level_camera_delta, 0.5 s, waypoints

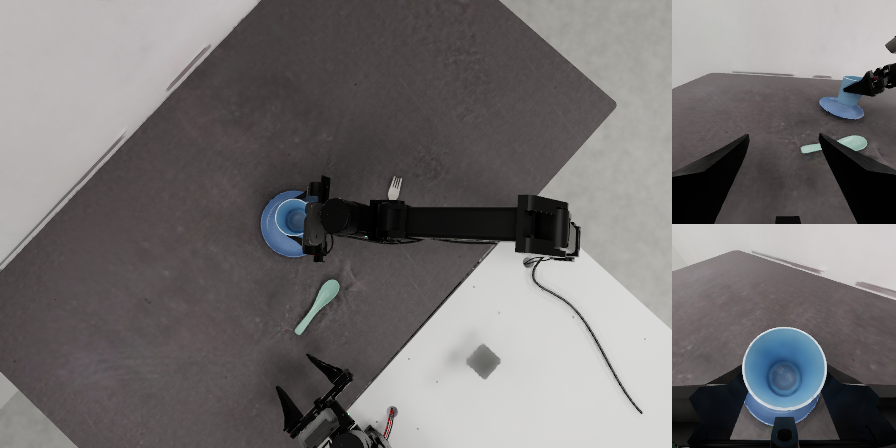R -87 1004 76, -80 60 7, 9 0 100, 70. L -78 996 -244, -67 27 69, 70 -6 71, 88. Camera 1092, 0 100 6, 100 0 0

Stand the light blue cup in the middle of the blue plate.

R490504492500498503480 L500500500
